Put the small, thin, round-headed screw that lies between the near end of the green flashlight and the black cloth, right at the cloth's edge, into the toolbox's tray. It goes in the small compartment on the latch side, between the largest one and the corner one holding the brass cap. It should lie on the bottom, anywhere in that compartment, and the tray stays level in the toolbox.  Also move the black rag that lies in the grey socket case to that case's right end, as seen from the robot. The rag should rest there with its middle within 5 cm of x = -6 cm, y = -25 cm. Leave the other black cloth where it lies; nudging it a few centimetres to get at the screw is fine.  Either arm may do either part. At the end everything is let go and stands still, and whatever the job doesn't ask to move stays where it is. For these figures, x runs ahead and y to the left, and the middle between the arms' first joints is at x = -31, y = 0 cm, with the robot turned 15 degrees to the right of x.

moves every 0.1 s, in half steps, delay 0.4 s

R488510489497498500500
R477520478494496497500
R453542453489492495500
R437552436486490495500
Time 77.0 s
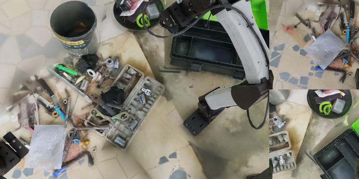C570 R532676379468588534573500568098 L413675274469590531572501569098

R425566422481490494500
R421568415481492494500
R418570415481494494500
R414574416480494495500
R410580421479496494500
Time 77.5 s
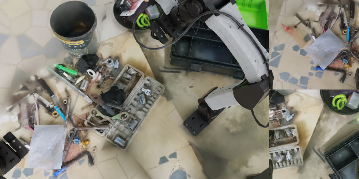C570 R522686368469592522566504575098 L413675274469590531572501569098

R408584422479494494500
R408586422479494494500
R411588422477494495500
R421586432477494495500
R432584441479494496500
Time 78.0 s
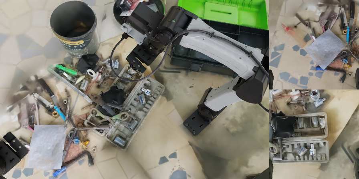C570 R504702349474596506557510582098 L413675274469590531572501569098

R451574459483494498500
R462566470484494499500
R475550480487496499500
R482538484489496500500
R491522486493496499500
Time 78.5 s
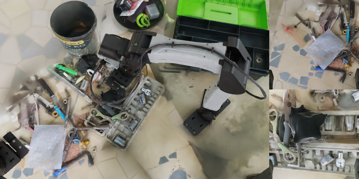C570 R491720337480598493552517584098 L413675274469590531572501569098

R497512489
R500506492
R501506490
R504506490
R504506490
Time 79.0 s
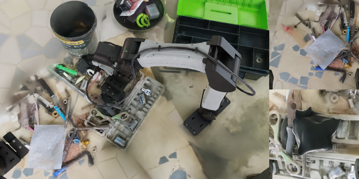C570 R487726335479597488551521584098 L413675274469590531572501569098

R503504491
R503502494
hold
hold
hold
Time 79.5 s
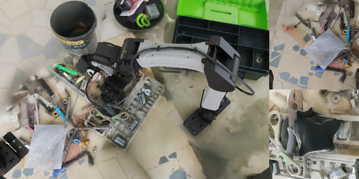C570 R487727335480597487550521584098 L413675274469590531572501569098

R499518499499506501500
R493536499497512503500
R487564496494520503500
R480582495495526506500
R474576495497520506495
R470562497499514507495
R468538502502510510500
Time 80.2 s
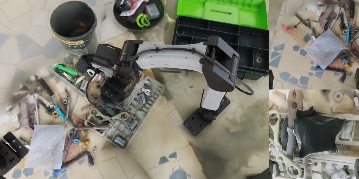C570 R487731334480597486553522582098 L413675274469590531572501569098

R473528505502508510500
R483518503502506507495
R492512503502504504495
R496508502500504503495
R499508501501504501495
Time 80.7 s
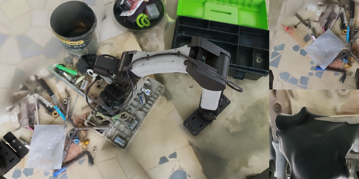C570 R484743332478597486558524578094 L413675274469590531572501569098

R501508501500502500495
R503508503500502500495
R503506503500502500495
R501504501500502500495
R500502503500502500495
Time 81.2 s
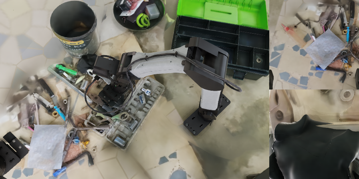C570 R483744332477596486558525577085 L413675274469590531572501569098

R500500503500502500495
R500500503500500500495
R500500503500500500495
R500500503500500500495
R500500500500500500495
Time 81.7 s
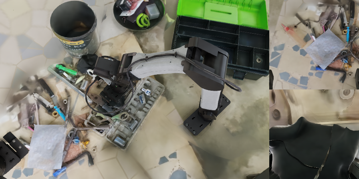C570 R483745332477596486559525577077 L413675274469590531572501569098

R500500500500500500495
R500498500500500500495
R500500500500500500508
hold
hold
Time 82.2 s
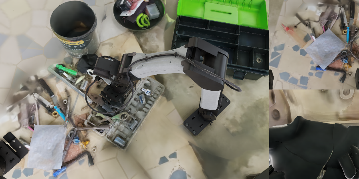C570 R483745332477596487559525577072 L413675274469590531572501569098

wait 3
R500482500
R501464501
R515440525
R528418549
R551420583
R570434604503496506500
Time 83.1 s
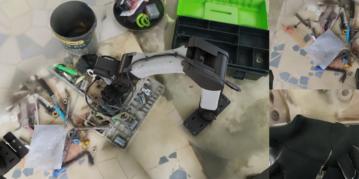C570 R484745332477596486560525576071 L413676274469590531572501569098

R575462601503492503500
R575484587501488501500
R557506559501484501500
R542522537500484503500
R524532512500484503500
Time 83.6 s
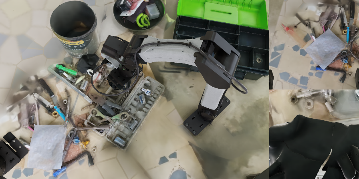C570 R493736350476596488564525572071 L413676274469590531572501569098

R510534504500488503500
R499528501502490504500
R496524502502492504500
R494512500502494504521
R494506500500496503521
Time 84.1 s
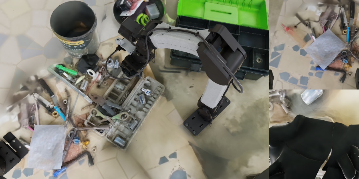C570 R502741359477597487562525574071 L413676274469590531572501569098

R497500500500496503512
hold
hold
R501500496
hold
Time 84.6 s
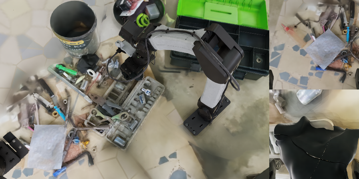C570 R501744359477596487561525576091 L413676274469590531572501569098

hold
hold
hold
hold
R504484501
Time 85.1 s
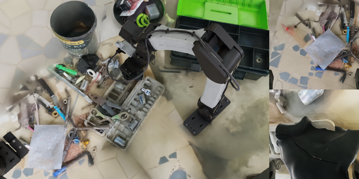C570 R501744359476596487559525577091 L413676274469590531572501569098

R507468504
R510434507
R507400512
R460382517509496503495
R420386510513492498495
R385430499515486490492
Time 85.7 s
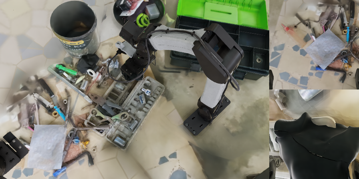C570 R503743358478596485559525576091 L413676274469590531572501569098

R372480487514486480492
R377516488516490474492
R377518497519494474492
R376514504523494478492
R376514507526494481492
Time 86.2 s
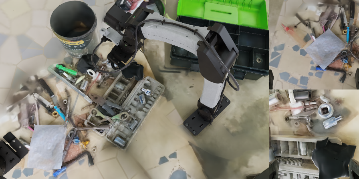C570 R483725360475597491550521584081 L413676274469590531572501569098

R408538507519498482492
R438560508514502483492
R478570509508506483492
R491566513507506487492
R498546514507506493492
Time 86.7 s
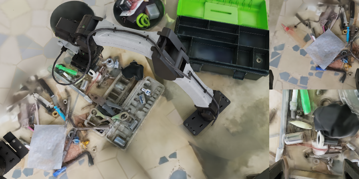C570 R452730359483599500542507591067 L413676274469590531572501569098

R495532514507506498492
R496524513507506498492
R498518511506506497492
R498510511504506498492
R498510511504506498492
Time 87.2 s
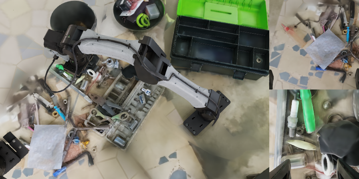C570 R449741359490599501542503591053 L413676274469590531572501569098

R498508511504506498492
R497506509506506500492
R496504507506506500492
R496500507504504501492
R499500504503502500492
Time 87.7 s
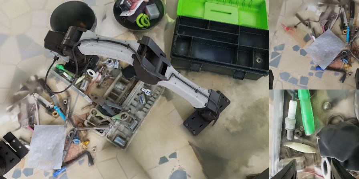C570 R449743359491600502542502591038 L413676274469590531572501569098

R497500503500500500492
R497498500500500500492
R500498500500500500492
R504498498499500499494
R506500497
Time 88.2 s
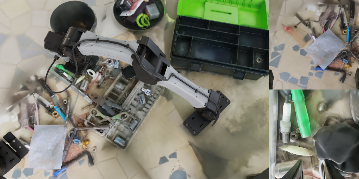C570 R449744361491600504544500590024 L413676274469590531572501569098

R506500497
R504498498
R506500497
R504500498
hold
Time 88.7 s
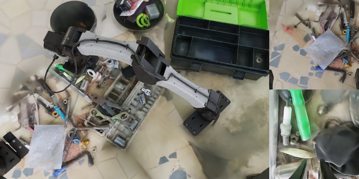C570 R449744361491599504544500590015 L413676274469590531572501569098

hold
R497514503
R493530510
R493542510
R492554506
R495552506
R493544504
R489530506502498504514
R489520506502498504514
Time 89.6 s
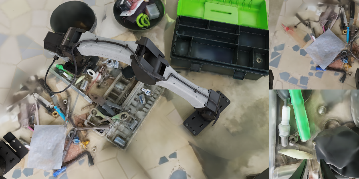C570 R449747361492600504545500590015 L413676274469590531572501569098

R492514506501498501508
R495512509
R495512509
R495512509
R495514509503498500495
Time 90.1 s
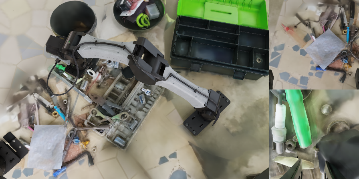C570 R449751360492600502544502590028 L413676274469590531572501569098

R495514509504498501495
R497514509504500501492
R499512507503500500494
R502514504
R503514503
R503512503
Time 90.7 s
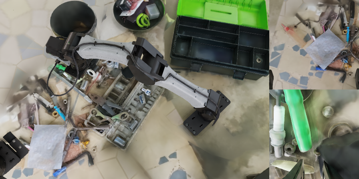C570 R448752361492600503544501590022 L413676274469590531572501569098

R503512503
R506512503
R506510503
R506512503
R506512503
R506510503
R507510501
R507510501
R506508503
R506504503
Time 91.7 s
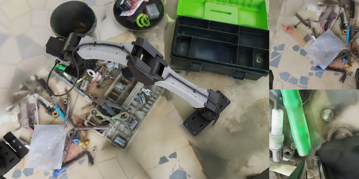C570 R447753361491600503543501590018 L413676274469590531572501569098

R506500503
R506496503
R504496501
R506496503
R506496503
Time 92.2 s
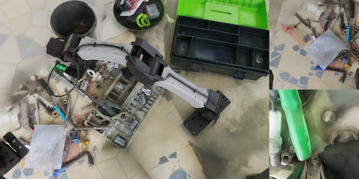C570 R447755361491600503543501590018 L413676274469590531572501569098

R506496503500502500495
R506496503500502500495
R506496503501500499493
R506496503501502499494
R507496504501502499495
R506496503501502499495
R506496503501502499495
R506496503501500499495
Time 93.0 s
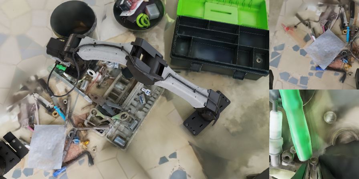C570 R447755361490599503543501590009 L413676274469590531572501569098

R507496501501500499506
R506496503
R506496503
R506496503
R506496503
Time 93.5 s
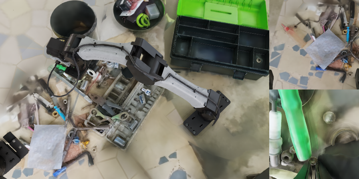C570 R447755361490599503543501590008 L413676274469590531572501569098

R506496503
R506496503
R506496503
R507482501
R507468501
R508436500
R510402498
R523358496497504503500
R538332495497508506500
R593342494494520503500
R626334500495530506500
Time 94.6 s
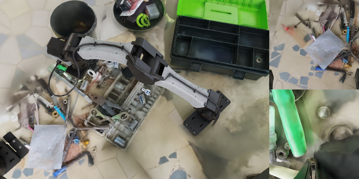C570 R449752362494600505544499590008 L413676274469590531572501569098

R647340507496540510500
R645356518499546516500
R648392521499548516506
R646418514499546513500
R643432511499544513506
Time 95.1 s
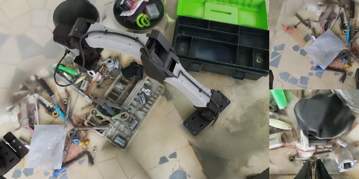C570 R468731364500600503554498584004 L413676274469590531572501569098

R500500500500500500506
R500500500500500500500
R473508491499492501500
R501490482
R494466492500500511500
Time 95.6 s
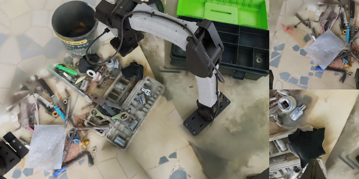C570 R502719371504600502576496564000 L413676274469590531572501569098

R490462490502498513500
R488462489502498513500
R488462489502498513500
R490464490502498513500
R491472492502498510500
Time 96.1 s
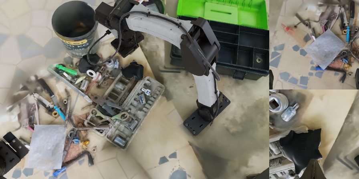C570 R499725370508600500574494567000 L413676274469590531572501569098

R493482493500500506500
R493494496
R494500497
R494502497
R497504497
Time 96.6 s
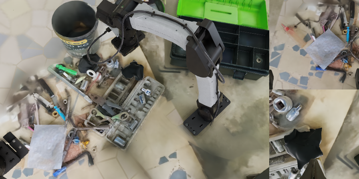C570 R498721370503600502574496567000 L413676274469590531572501569098

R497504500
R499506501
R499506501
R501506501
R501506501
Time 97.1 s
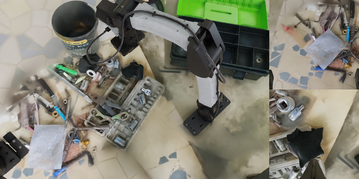C570 R498720369502600502574497567000 L413676274469590531572501569098

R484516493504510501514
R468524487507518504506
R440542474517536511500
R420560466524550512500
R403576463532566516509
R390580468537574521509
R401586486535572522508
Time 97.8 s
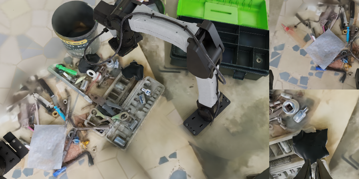C570 R493721367499600505578498563003 L413676274469590531572501569098

R414586501533566520500
R441580522525550515500
R459568535519534512500
R472544539516520512500
R480530536512512511500
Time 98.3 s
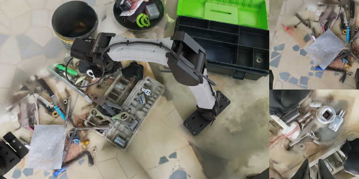C570 R474737354497598521594495535013 L413676274469590531572501569098

R491518530510508507500
R501516525509506503500
R509518520507506498500
R512518517507504496500
R515518517505504494500
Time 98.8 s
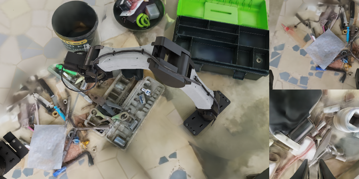C570 R468745357494596527597500523013 L413676274469590531572501569098

R515518517505504494500
R512516514504504496500
R507510510
R502502504
hold
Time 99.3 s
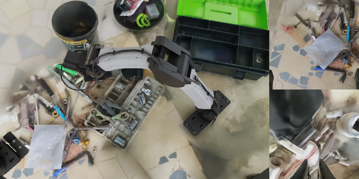C570 R468746358494596528598500522013 L413676274469590531572501569098

hold
hold
hold
R502500504499496510500
R505502510499494518500
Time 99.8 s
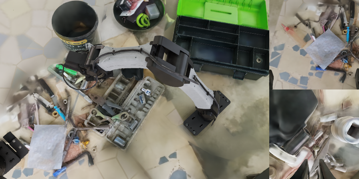C570 R469748359496595530598498521014 L413676274469590531572501569098

R505498515499492527500
R488476519500490538500
R478478518500490533500
R469482512499490527500
R466482504498490520500
R474482498498490514500
R481480496498492511500
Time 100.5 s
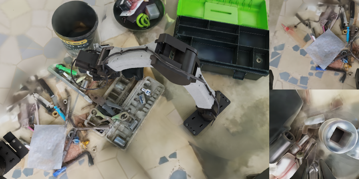C570 R474752362488595530598506520014 L413676274469590531572501569098

R484480496497492509500
R486480495499494507500
R486478495499494507500
R486478495499494507500
R487480496499496507500
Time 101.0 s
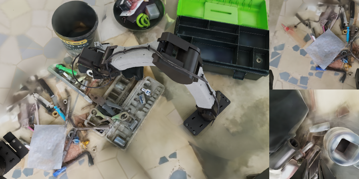C570 R472753363483594529597511522014 L413676274469590531572501569098

R489480498499496507500
R490484502500498506500
R496492502
hold
hold
